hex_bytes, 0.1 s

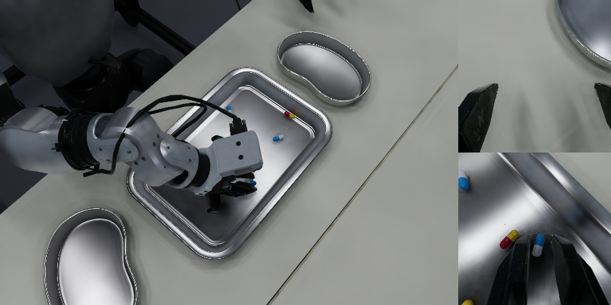R 26 536 214, 70 70 10, 15 0 -99, 18. L 183 498 566, 43 62 -65, -88 15 -44, 82. Camera 549, -1 90 44, 100 1 0

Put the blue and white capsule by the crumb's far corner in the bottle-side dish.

8187FD7EF800800800EFF800800800800800800000
